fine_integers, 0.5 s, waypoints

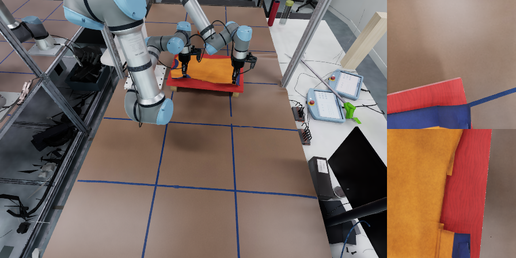R 288 -119 136, -1 -6 -100, 1 -100 6, 12. L 604 -156 135, -1 -9 -100, -28 -96 9, 12. Camera 400 -1130 979, -3 57 -82, 100 6 0
28797,-11908,13591,30782,190,-216,1187,60388,-15606,13488,30238,-4256,93,1179

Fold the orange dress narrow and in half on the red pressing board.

29177,-8136,15508,29417,160,-361,0,60831,-11972,15530,27798,-3895,117,0
